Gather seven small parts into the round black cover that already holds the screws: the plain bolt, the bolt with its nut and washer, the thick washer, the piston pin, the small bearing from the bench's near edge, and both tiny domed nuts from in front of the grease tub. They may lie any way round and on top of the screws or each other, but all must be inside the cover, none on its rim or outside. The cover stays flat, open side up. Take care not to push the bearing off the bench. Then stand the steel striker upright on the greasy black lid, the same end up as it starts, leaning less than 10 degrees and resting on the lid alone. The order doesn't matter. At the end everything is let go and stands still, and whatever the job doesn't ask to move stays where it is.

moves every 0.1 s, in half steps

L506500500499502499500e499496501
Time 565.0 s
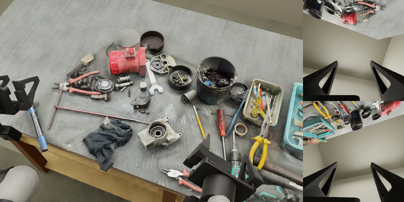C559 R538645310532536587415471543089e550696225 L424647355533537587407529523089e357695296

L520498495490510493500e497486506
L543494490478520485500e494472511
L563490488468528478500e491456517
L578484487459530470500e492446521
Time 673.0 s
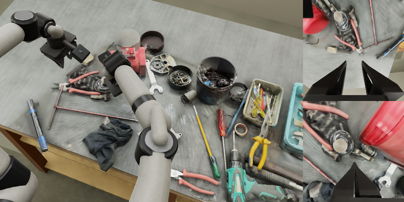C559 R471728400483595525578498563000e503658314 L428703410499600499449499414041e392633329

R500492506505462493500
R500492506506462495500
R500492506506462495500
R501494504503462494500
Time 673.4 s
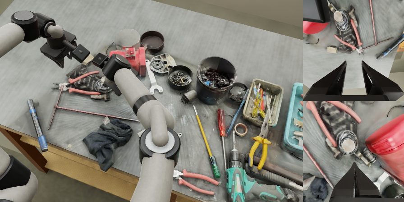C559 R470727402480595523557492582000e504655312 L428703410499600499449499414041e392633329

R501494504503462494500
R498496504505462493500
R500496506505462493500
R503496506505462493500
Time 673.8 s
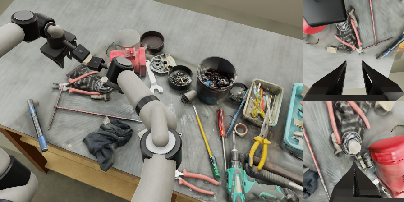C559 R469726403477595521535488593000e505653311 L428703410499600499449499414041e392633329

R504498507505464493500
R507500507505464493500
R503502506505464493500
R500508503502464493500
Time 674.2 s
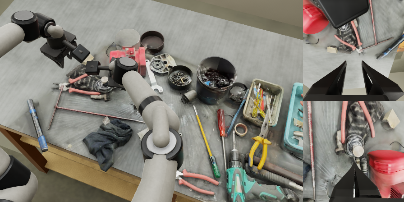C559 R467725404475595519504481598000e506653311 L428703410499600499449499414041e392633329

R498508504502464493500
R500506506502464493500
R494510503500478497500
R497514503
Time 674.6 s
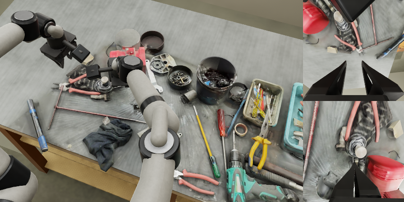C559 R467726405475596516484480597000e505654312 L428703410499600499449499414041e392633329

R500518503
R501516504
R500512503
R500506500
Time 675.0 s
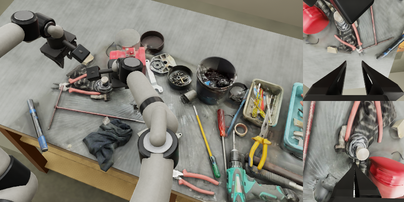C559 R467729405475596515484480597000e504656312 L428703410499600499449499414041e392633329

hold
R503502503
R503502503
hold
hold
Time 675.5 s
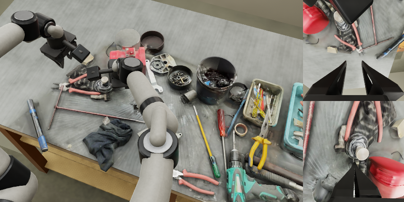C559 R467729405475596515484480597000e504656312 L428703410499600499449499414041e392633329

hold
hold
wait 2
R501506501
R501512501500502497500
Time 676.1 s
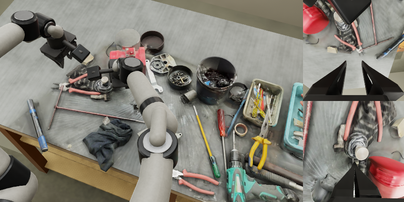C559 R467729406476596516484480597000e503657312 L428703410499600499449499414041e392633329

R503514500
R501512501
R504514504
R503512503
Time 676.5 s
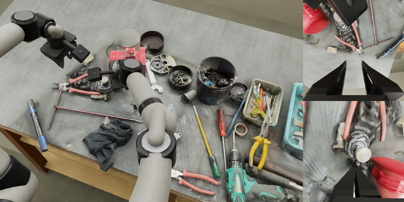C559 R468731406476596515485481597000e503658313 L428703410499600499449499414041e392633329

R499506501
hold
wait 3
R501504501
R504508502501500501500
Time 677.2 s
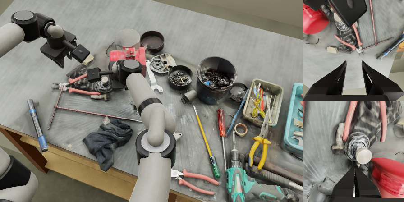C559 R467732406476596516485480597000e502658313 L428703410499600499449499414041e392633329

R503508500
R501508499
R502506496
R505504490
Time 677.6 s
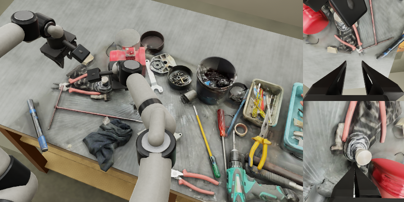C559 R467733406475595517484479597000e503658313 L428703410499600499449499414041e392633329

R508504485
R508504482
R506504483
R505504485
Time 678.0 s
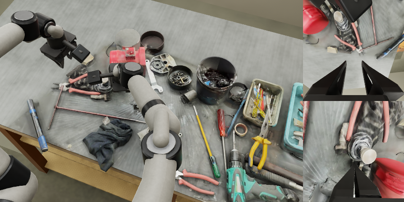C559 R467732404475595517484479596000e506657312 L428703410499600499449499414041e392633329

R505494487
R503484489
R500476497497500500516
R494470505499500499516
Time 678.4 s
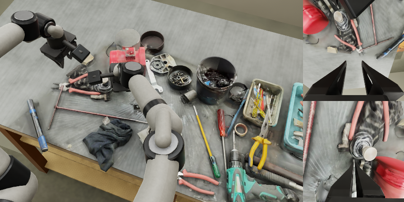C559 R468730403476596516484480597009e507656311 L428703410499600499449499414041e392633329

R496486504499500499512
R493496501
R497502497
hold
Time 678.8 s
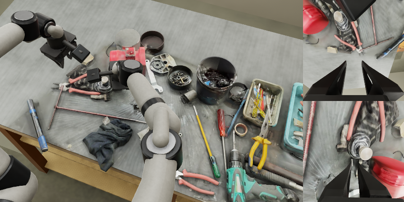C559 R468729404476596516484480597016e506655311 L428703410499600499449499414041e392633329

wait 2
R509510492492498491500
R519520488487496483500
R509520495488496481500
R493520495488494484500
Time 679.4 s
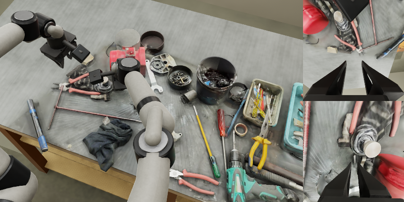C559 R471732403485598510482487597016e502656312 L428703410499600499449499414041e392633329

R487516498493496493500
R487512498
R494506500
R501504501
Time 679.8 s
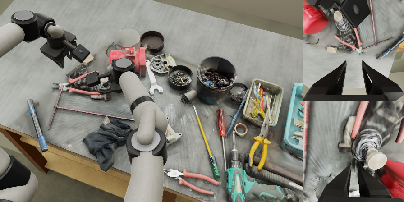C559 R469734402489599507479491597016e497658314 L428703410499600499449499414041e392633329

R501504501500500500484
R501504501500500500484
R501502501499500501495
R499502499499500501495
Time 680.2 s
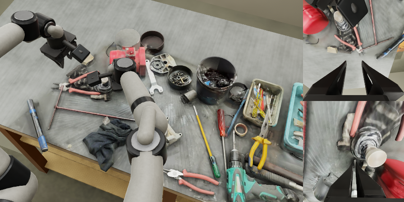C559 R470734403489599507479491597006e497658314 L428703410499600499449499414041e392633329

R500502497500500500495
R500490497
R500478497
R504454496
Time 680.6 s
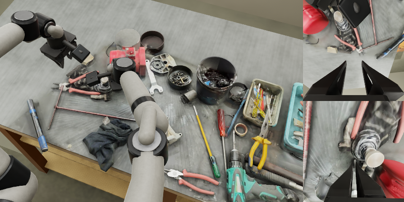C559 R469732402488599507479491597006e498657313 L428703410499600499449499414041e392633329

R506434495
R506452497
R506480500
hold
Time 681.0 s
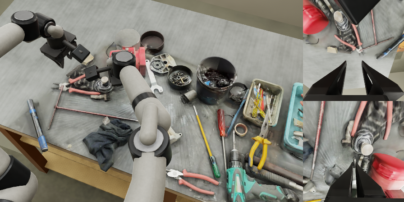C559 R470725402489599508479490597006e499652312 L428703410499600499449499414041e392633329

hold
hold
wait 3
R524492505504502499495
R549484512510502496495
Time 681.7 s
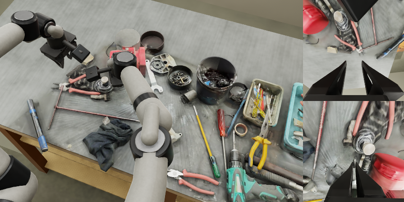C559 R470725401488599507479491597006e500652312 L428703410499600499449499414041e392633329

R573476520516504494495
R577474521517504492495
R570478520516502494495
R539484516511500498495
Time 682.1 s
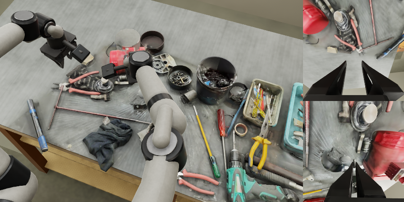C559 R486721405494598517482482597006e507649309 L428703410499600499449499414041e392633329

R543488514513500496495
R556488516516500494495
R567486520517500492495
R581490523517502492495
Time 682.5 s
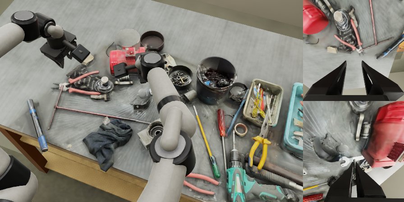C559 R497720407497597525482474595006e511648307 L428703410499600499449499414041e392633329

R579496520517502492495
R579500520517502492495
R556502513510502493495
R549510512509502495495
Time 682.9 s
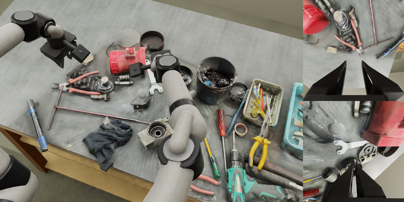C559 R510720410502594534483467593006e515649305 L428703410499600499449499414041e392633329

R548514516512500495495
R548520513512500495495
R548516510510502496495
R536510510509502497495
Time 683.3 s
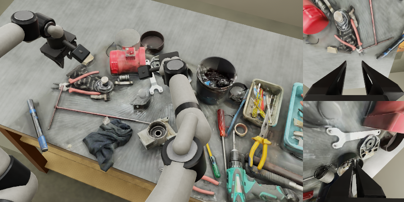C559 R517723412504592540483462591006e517651305 L428703410499600499449499414041e392633329

R525510509506500497495
R518510508506500497495
R515510508506500497495e511512500
R512510508
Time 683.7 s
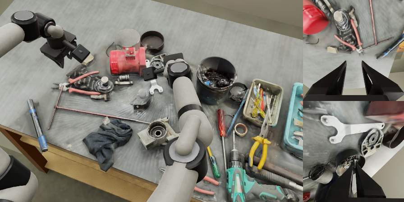C559 R521725413506591542483460590006e518653305 L428703410499600499449499414041e392633329

R511510506504500499495
R511508506
R512504508506500497495
R512504508
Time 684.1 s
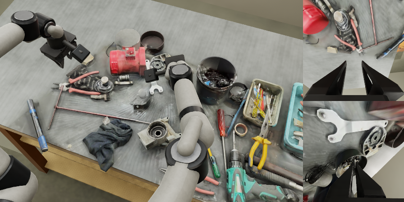C559 R522727413507590543483459590006e519654306 L428703410499600499449499414041e392633329

R505502506504500499514
R507500505503500500513
R503498506503500500510
R503500503
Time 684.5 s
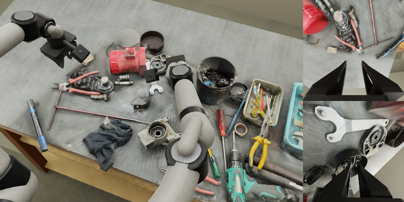C559 R523727414507590543483458589017e519655306 L428703410499600499449499414041e392633329

R504498504
R501498504
R503498503
hold
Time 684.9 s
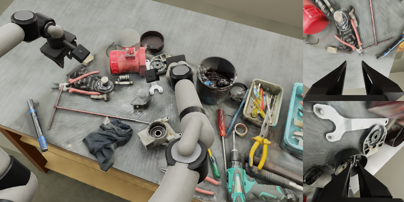C559 R523727414507590544483458589017e519655306 L428703410499600499449499414041e392633329

hold
hold
R499484496
R497470491
R498456474
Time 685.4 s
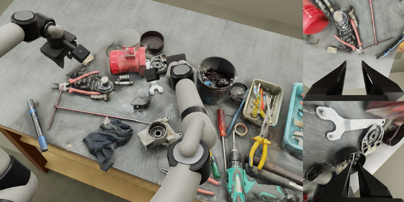C559 R522724413506589545483457589017e521652303 L428703410499600499449499414041e392633329

R500450459
R505444429
R510434411
R512438418
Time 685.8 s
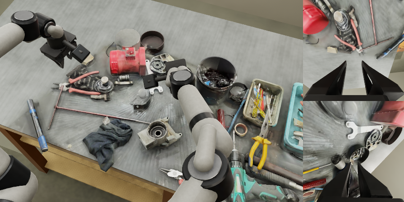C559 R522714399506590544482458589017e527640292 L428703410499600499449499414041e392633329

R514448435
R508466444
R503476453
R501478463
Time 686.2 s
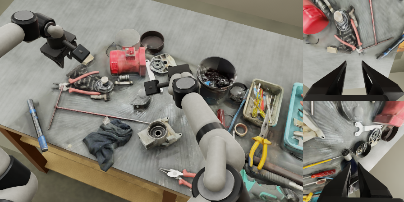C559 R523708389507589545482457589017e530632282 L428703410499600499449499414041e392633329

R503482468
R501486472
R501490477
R501492480
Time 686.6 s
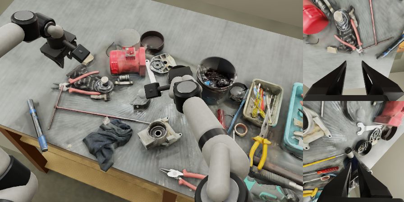C559 R523705385507589545482457588017e531629278 L428703410499600499449499414041e392633329

R501494483
R501494483
R499494484
R498494483
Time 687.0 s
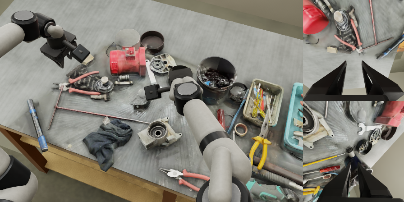C559 R523703382507589545482457588017e531628276 L428703410499600499449499414041e392633329

R501496486
R500500489
R499502493
R497504494
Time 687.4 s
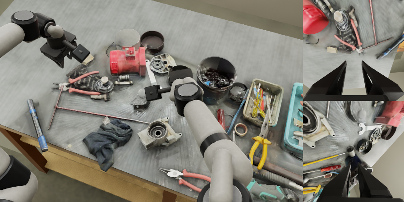C559 R523703382507589545482457588017e531628275 L428703410499600499449499414041e392633329

R497502494
R497502494
R499502496
hold
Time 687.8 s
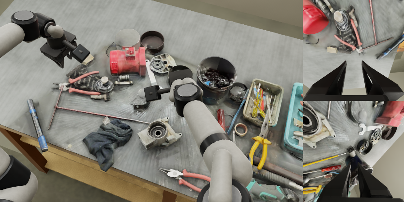C559 R523703381507589544483457589017e531627275 L428703410499600499449499414041e392633329

hold
hold
hold
hold
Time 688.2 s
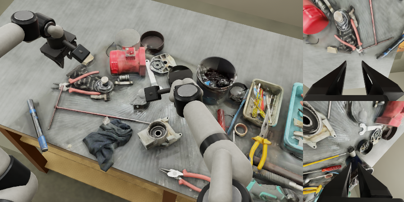C559 R523703381507589544483457589017e531627275 L428703410499600499449499414041e392633329

hold
hold
hold
hold
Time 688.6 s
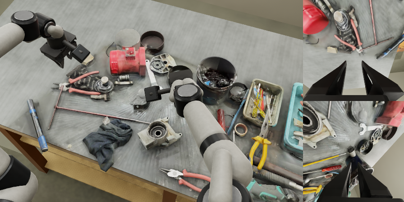C559 R523703381507589544483457589017e531627275 L428703410499600499449499414041e392633329

hold
hold
hold
hold
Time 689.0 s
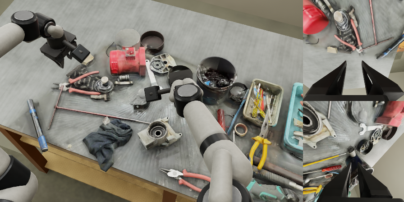C559 R523703381507589544483457589017e531627275 L428703410499600499449499414041e392633329

done
